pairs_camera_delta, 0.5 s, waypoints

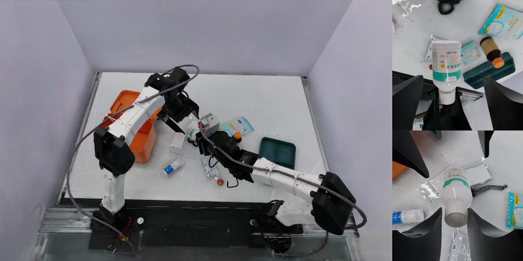R 18 28 910, -51 -49 71, 84 -47 28, 27. L -30 -28 931, 22 37 90, 67 -73 14, 75. Camera 978, 0 -51 -86

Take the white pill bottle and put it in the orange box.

R: position x=+0 y=+1 z=+0 rotation rx=-0.1 ry=-0.1 rz=-0.2 grip=-12 | L: position x=+17 y=+29 z=+10 rotation rx=-0.2 ry=+0.0 rz=+0.1 grip=-8
